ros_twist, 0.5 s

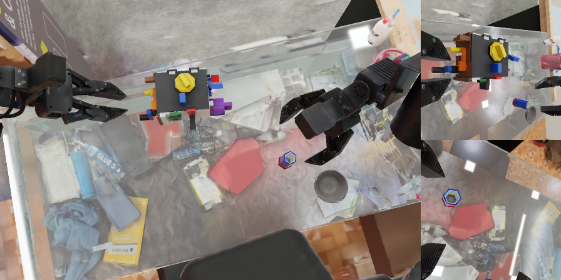R 295 -193 88, -12 41 -90, 95 30 1, 91. L 449 148 136, -11 -73 -68, -99 16 0, 26. Camera 167 23 961, 20 -5 -98, -24 -97 0

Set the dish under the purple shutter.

right_twist: {linear: {x: -0.069, y: -0.071, z: -0.029}, angular: {x: 0.04, y: 0.01, z: -0.03}}
right_gripper: {position: 0.090}
left_twist: {linear: {x: 0.000, y: 0.000, z: 0.000}, angular: {x: 0.00, y: 0.00, z: 0.00}}
left_gripper: {position: 0.025}
